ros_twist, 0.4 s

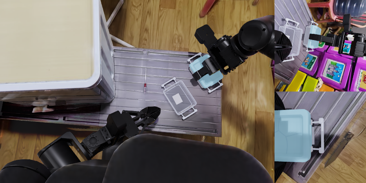R 400 -213 27, 0 0 -100, 58 -81 0, 90. L 212 -16 142, 51 -79 -34, -80 -58 17, 0. Camera 146 43 832, 19 2 -98, 8 -100 0

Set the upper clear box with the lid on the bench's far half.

right_twist: {linear: {x: 0.000, y: 0.000, z: 0.000}, angular: {x: 0.00, y: -0.01, z: -0.01}}
right_gripper: {position: 0.094}
left_twist: {linear: {x: 0.000, y: 0.000, z: 0.000}, angular: {x: 0.00, y: 0.00, z: 0.00}}
left_gripper: {position: 0.000}
